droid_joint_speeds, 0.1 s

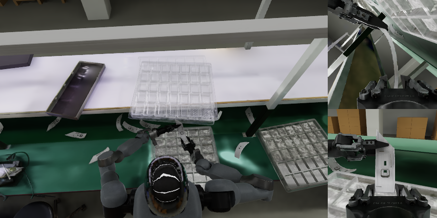R joints -51 33 -37 107 50 10 32, 495 -162 98, 90 28 -33, 30 -95 0, 42. L joints 21 -67 52 -54 81 0 -44, 580 -135 152, 29 -96 1, 66 19 -73, 29. Camera -137 3 1429, 56 -2 -83, -6 -100 -2

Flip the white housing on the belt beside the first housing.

[0.00, -0.01, 0.01, 0.01, 0.01, 0.00, -0.01, 0.74, 0.01, -0.01, 0.00, 0.01, 0.00, 0.04, 0.04, 1.00]
